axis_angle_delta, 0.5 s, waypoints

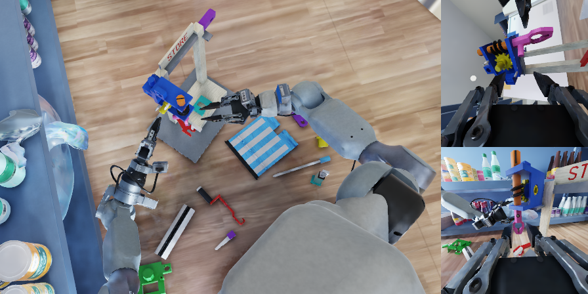R 443 -229 292, 61 79 -4, 79 -61 1, 28. L 518 -123 300, 30 -89 34, 31 -25 -92, 60. Camera 116 44 1433, 19 -20 -96, -72 -69 0

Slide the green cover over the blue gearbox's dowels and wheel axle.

right position: 0.0 0.0 0.0; rotation: -0.36 0.93 -0.10 0.1; gripper: 2.9
left position: -12.2 -5.2 -12.3; rotation: 0.87 0.38 -0.31 22.4
